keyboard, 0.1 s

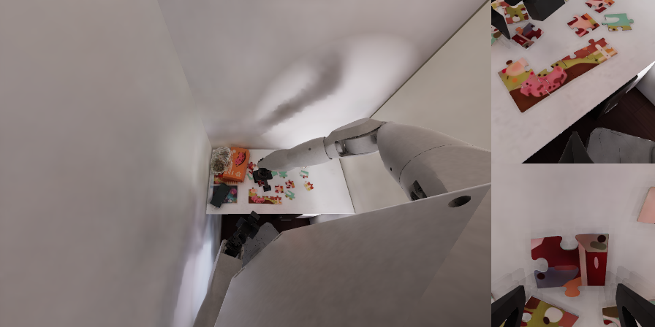R 101 958 352, 1 100 1, -97 1 -22, 65. L 44 847 104, 47 63 62, 79 1 -61, 0. Base. Head -38 65. Camera 983, 0 90 44, 100 0 0

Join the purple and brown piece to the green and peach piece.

R> d1 f1 s1
